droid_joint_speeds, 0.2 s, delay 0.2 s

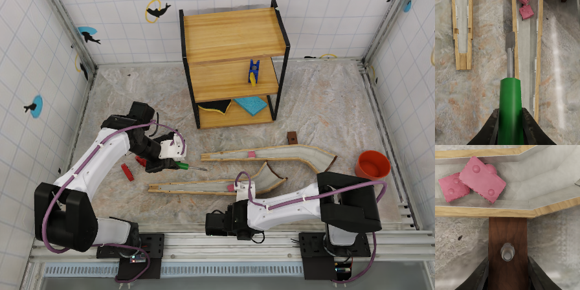R joints 87 99 53 -47 31 87, 108 -48 35, 53 -8 -84, -3 -100 8, 30. L joints -15 77 57 -61 31 75, 214 162 138, 0 -53 -85, -100 2 -1, 18. Camera -179 5 951, 49 3 -87, 0 -100 -4

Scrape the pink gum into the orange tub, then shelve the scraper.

[0.00, 0.00, 0.00, 0.00, 0.00, 0.00, 0.83, 0.01, 0.02, 0.01, 0.00, 0.03, 0.04, 0.95]
